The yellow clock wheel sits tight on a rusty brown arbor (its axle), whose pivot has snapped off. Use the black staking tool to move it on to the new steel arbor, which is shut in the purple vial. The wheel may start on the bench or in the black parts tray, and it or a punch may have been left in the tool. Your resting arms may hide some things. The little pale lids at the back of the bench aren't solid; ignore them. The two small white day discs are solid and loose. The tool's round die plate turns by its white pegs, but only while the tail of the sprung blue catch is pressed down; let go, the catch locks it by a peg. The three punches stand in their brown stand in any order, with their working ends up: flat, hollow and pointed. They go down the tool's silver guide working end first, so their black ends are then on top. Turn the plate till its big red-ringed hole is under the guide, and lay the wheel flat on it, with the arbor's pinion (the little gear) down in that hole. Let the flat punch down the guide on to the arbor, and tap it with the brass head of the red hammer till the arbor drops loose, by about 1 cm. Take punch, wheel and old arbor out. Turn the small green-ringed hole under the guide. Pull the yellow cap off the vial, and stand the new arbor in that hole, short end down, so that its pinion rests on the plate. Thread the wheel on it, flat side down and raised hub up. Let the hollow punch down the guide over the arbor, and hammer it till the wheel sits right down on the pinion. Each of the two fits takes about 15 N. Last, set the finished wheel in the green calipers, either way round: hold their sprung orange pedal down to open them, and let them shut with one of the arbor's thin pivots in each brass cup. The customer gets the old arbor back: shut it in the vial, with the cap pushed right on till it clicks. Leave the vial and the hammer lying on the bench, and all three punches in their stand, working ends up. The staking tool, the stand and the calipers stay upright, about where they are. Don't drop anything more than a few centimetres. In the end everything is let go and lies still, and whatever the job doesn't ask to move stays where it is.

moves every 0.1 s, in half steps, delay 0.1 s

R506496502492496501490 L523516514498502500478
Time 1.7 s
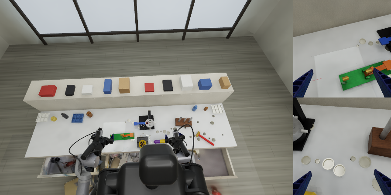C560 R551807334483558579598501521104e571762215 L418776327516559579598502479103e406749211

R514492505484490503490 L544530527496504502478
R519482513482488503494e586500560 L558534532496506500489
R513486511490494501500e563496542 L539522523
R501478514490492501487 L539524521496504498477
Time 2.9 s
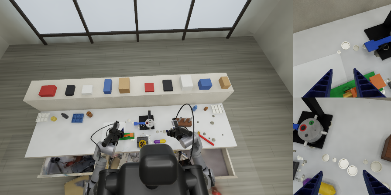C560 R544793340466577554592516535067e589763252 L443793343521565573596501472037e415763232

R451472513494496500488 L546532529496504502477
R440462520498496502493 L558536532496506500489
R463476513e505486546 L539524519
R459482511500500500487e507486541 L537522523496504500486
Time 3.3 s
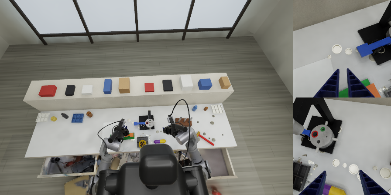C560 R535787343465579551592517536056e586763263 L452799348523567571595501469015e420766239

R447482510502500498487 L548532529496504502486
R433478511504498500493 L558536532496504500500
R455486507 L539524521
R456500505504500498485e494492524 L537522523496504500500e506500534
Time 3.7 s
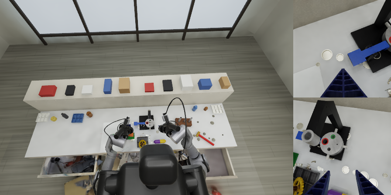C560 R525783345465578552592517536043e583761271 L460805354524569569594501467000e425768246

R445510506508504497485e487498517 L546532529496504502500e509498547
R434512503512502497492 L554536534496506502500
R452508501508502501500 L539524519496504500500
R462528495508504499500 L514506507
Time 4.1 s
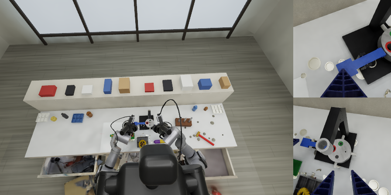C560 R515785346468575558593513534029e579762273 L469811359526571566593500464000e428768254

R462548495514508497500
R453564483514506497500 Le481492509
R469568482514506497500 Le479492509
R479572479514506497500e499514450
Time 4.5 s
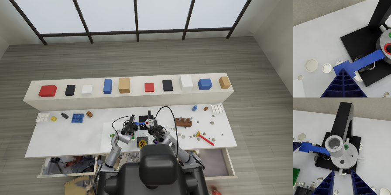C560 R507793346473568568595507530029e575766267 L470811359526571566593500464000e427768255

R487570479512506497500e501510458
R491548483506502496500
R499538488504502496500
R499534492506504498500
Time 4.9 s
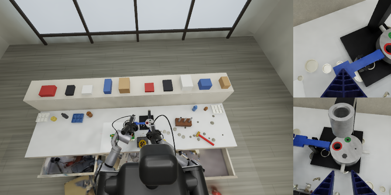C560 R505804344477562575596503527029e574768259 L470811359526571566593500464000e427767256

R499538488504504498500 Le485494507
R499530490 Le485494507
R499524492502502500500e504500496
R498518496
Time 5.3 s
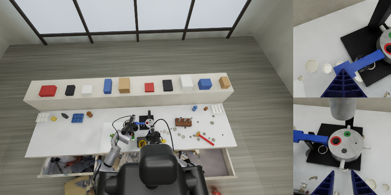C560 R505810342480560578597501524029e574769255 L470811360526571566593500464000e425767256

R498516496502500498500
R500510498
R498512496502500500500
R498510496
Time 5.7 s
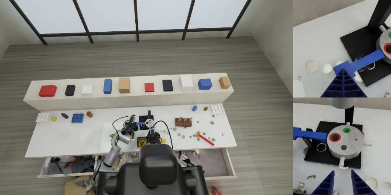C560 R505813342481558579597500523029e574769255 L470811359526571566593500464000e425767256

R498514494502500500500
R498510496
R498508496e503498508
Re503498512
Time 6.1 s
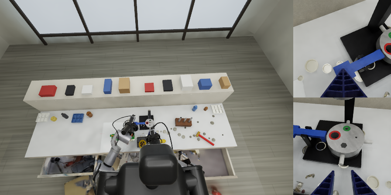C560 R505815341481557580597500523029e574769254 L470811359526571566593500464000e425767256

hold
hold
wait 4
R497508514 L502518500
R494516524 L502532500
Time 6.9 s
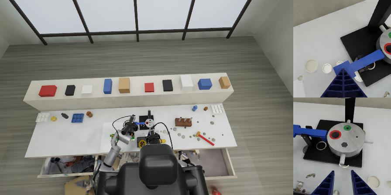C560 R505816342481557580597500523029e574768255 L470812360526571566593500464000e425767256

R494510522 L502528496
R495508518 L500518494
R493508518 L502514496
R493508518 L500516496
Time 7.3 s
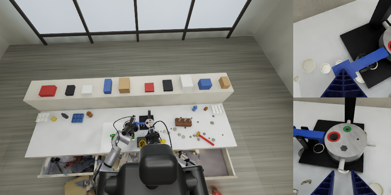C560 R504818346481557580597500523029e573768258 L470816360526570566593500464000e425767256

R493506514e498496522 L500516496
R495502510e500496522 L500516494
R500502504500500498484 L501518492
R500500500500500498484 L501518492e492498501
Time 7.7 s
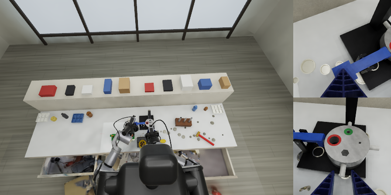C560 R504820348481557580597500523026e572768261 L471817360526570567593500464000e426767256

R498498500500500500491 L499520492e492496501
R496498500 L499522492
L499520492
Re505496510 L499516492
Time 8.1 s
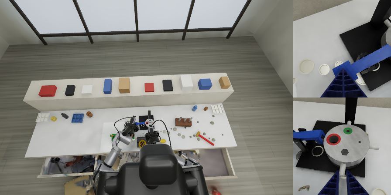C560 R503820348481558580597500523013e572768261 L471819361526570567593500464000e425767256

Re505496510 L499514492
L499512492
L499512492
L499512492
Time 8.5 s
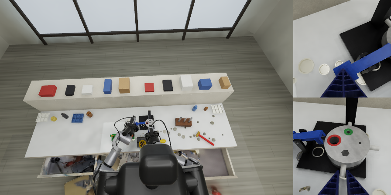C560 R503819348481557580597500523013e573768262 L471819361526570567593500464000e425767256

L499512492
L499512492
L499512492
L499512492
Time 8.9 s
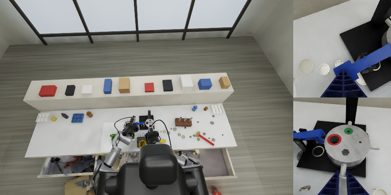C560 R503820348481557580597500523013e574767263 L471819361526570567593500464000e425767256

L499510492
L499510492
L499512492
L499512492
R512500503496484500500 L499510492
R524500504494468498500 L499510492
R531492514496466496500 L499510492
R527492516494466498500 L499510492
R525492520494464496500 L499510492
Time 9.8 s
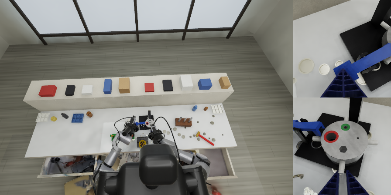C560 R508821348466562570590501543013e587760269 L471819361526570567593500464000e425767256

R526494524496464494500 L499510492
R522494526496464496500 L499510492
R522496528496466494500 L499510492
R520496531497466492500 L499510492
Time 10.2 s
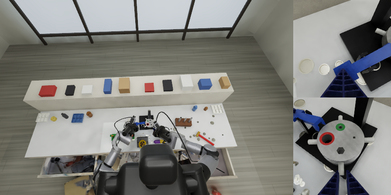C560 R512820351450567555575501566013e598745282 L471819361526570567593500464000e425767256

R518496531497464492500 L499510492
R518496535499468492500 L499510492
R514498533500474494500e473424564 L499510492
R510498527500478494500e462426559 L499510492
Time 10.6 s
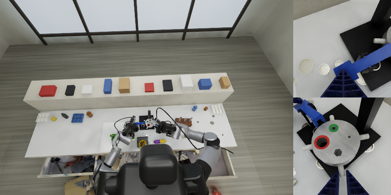C560 R514820356441571539557501582013e597728297 L471819361526570567593500464000e425767256

R509500519502488496500 L499510492
R505500514502490496500 L499510492
R501502510498488496500 L499510492
R499498516500486498500 L499510492
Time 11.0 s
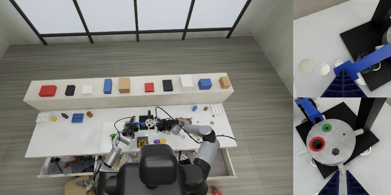C560 R516820359440573533547500588013e592720304 L471819361526570567593500464000e425767256

R499498514498488500500 L499510492
R499498514498490500500 L499510492
R499498512500492500500 L499510492
R497498508 L499510492
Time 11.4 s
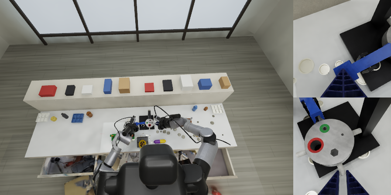C560 R516820361438574526538500592013e592725302 L471819361526570567593500464000e425767256

R498500504 L499510492
L499510492
L499510492
L499510492
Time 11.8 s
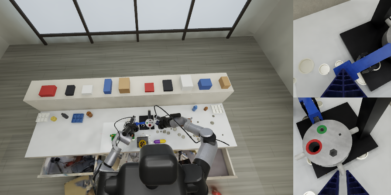C560 R516820362438574526538500592013e592726302 L471819361526570567593500464000e425767256

L499510492
L499510492
L499510492
L499510492
L499510492
L499510492
L499510492
L499510492
L499510492
L499510492
L499498492
L499486492
L501482492
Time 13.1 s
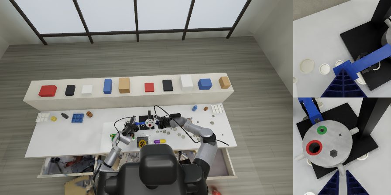C560 R516820362438574526538500593013e592726302 L470818360526570567593500464000e425767256

L501492492
R500500500500500500512 L498496494
R500500500500500500512 L498492498
R500500500500500500507 L498488500
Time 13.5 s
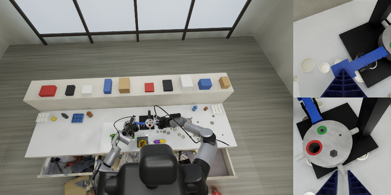C560 R516820362438574526538500593021e592726302 L471816359526571566593500464000e424766256

L498486502
L498486502
L500486502
L498488502
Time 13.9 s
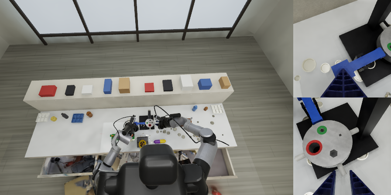C560 R516820362438574526538500593025e592726302 L471814359526571566593500464000e424766257

L498490502
L498494500
hold
hold
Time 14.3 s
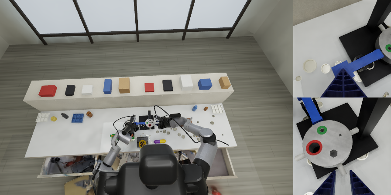C560 R516820362438574526538500593025e592725302 L471812359526571566593500464000e423766257

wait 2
R513476485498502498508 L502488494500508504514
R524454470498502496508 L509474489500516506506
R524454474500498494505 L515470493502516506500
R506460472498510502527 L521482485503522510500
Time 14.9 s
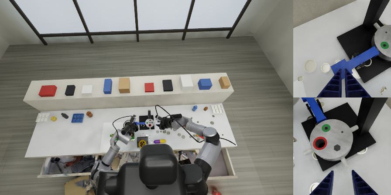C560 R519814358440576526540500592032e596718302 L471809358528572564591502458005e421765258

R500458474497524510526 L526492474501532514505
R501468480499524516526 L526494468501534514507
R507478492501524520514e539518465 L526492470503534514506
R510490499500526522516 L526494466501534516506
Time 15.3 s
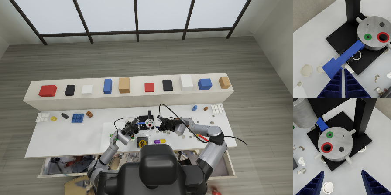C560 R520807355438570535554505584066e601712300 L476807352534574558578511439008e416762260

R512492503498528522511 L524494466501532518500
R514494503499528520513 L525494464501534516506
R514492503501530520509 L525496462501534516505
R512494499498530522511 L519496461501532518507
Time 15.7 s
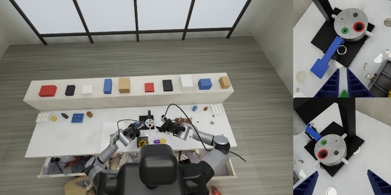C560 R522805356437561548568514572084e609724287 L481807345538579549559520422015e412758264

R510496497498530522508 L521496459499534518505
R512496495499530520506 L517498459501534518506
R513496493497530520500 L515498459501532518500
R515496493497530518500 L513502455499532518507
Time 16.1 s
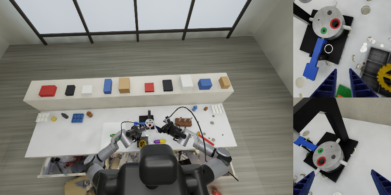C560 R524804356440551561579526555094e610739271 L484806336537584540536526410024e410755268

R513496489495530518500 L511500457501534518505
R513496485495532518500 L507502452499532518507
R513496485495532518500 L507502452499532520505
R513496481493532518500 L503502454499532520505
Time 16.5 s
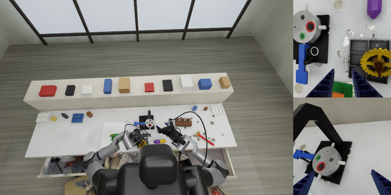C560 R527804353449546573585539535095e606750256 L485807327534589530510529405032e410753271

R513496481493530516500 L501502454499532520500
R507496486495518510500 L497502458499530518500
R504498496 L499502464499524516500
L496502472499520514500
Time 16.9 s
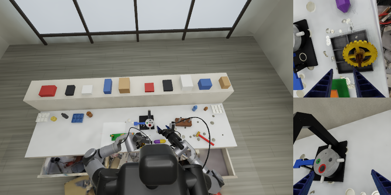C560 R529803350457545578586547519095e599757244 L485807318526594523485527405036e410751275

L503500484500512506500
L501500488500508504500
L499502486500510506500
L499502486500510506500
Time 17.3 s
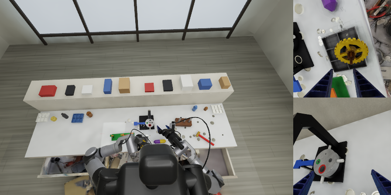C560 R529803350458545579586547519095e599757244 L484808314523595520475526407036e411750277

L501500488500508506500
L501500488500508506500e499486518
L503500488500508504500e497482520
L499500490500508504500
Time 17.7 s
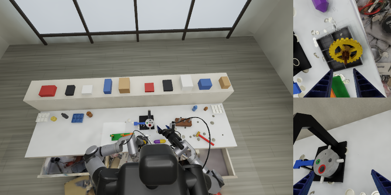C560 R529803350458545579586547519095e599757244 L484808312520596519469524408036e411748279

L499502490500508504500
L498502494
hold
hold
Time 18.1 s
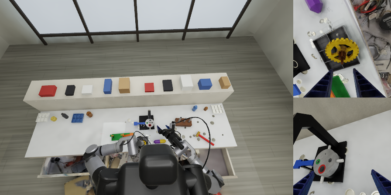C560 R529803350458545579586547519095e599757244 L483808310518597518466523409036e411747281

hold
L506518504500500500495
L507534509500500502495
L508538505
L506530502
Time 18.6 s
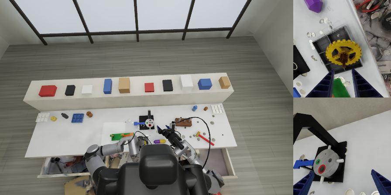C560 R529803350458545579586547519095e599757244 L484812312518597518465524409032e412748280

L504522500
L504518500
L504518498
L504516498
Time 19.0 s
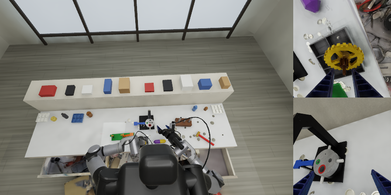C560 R529803350458545579586547519095e599757244 L485816312517597518465523409031e413749280

L504514498e504498504
L504512500
L502510502
L502510502
